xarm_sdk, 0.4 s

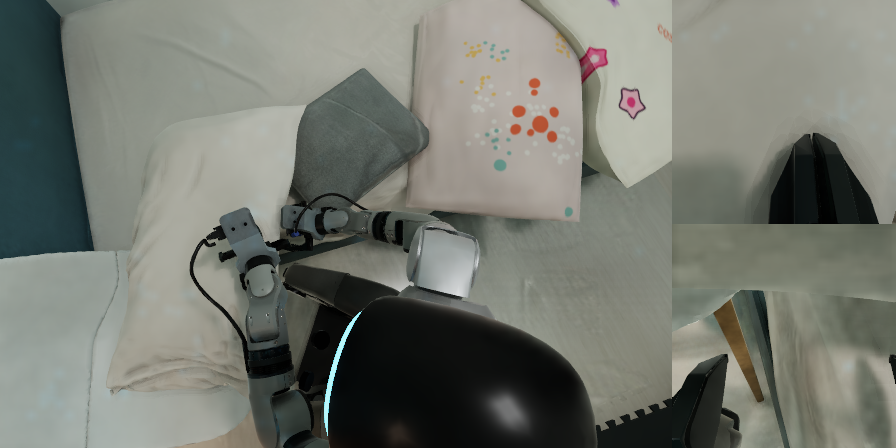R 292 -212 503, 86 22 -46, 28 -96 7, 78. L 320 -171 654, 55 -72 -43, -79 -61 1, 0. Camera 105 -31 1261, 8 -29 -95, -96 -27 0
right.set_servo_cartesian([292.5, -212.3, 502.9, 171.5, -62.1, 24.0])
right.set_gripper_position(850)
left.set_servo_cartesian([319.8, -171.1, 654.4, 179.0, -64.2, -51.5])
left.set_gripper_position(0)

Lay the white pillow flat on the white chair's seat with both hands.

right.set_servo_cartesian([300.4, -215.3, 511.8, 171.5, -62.9, 23.7])
right.set_gripper_position(848)
left.set_servo_cartesian([319.9, -171.2, 654.6, 179.2, -64.4, -51.7])
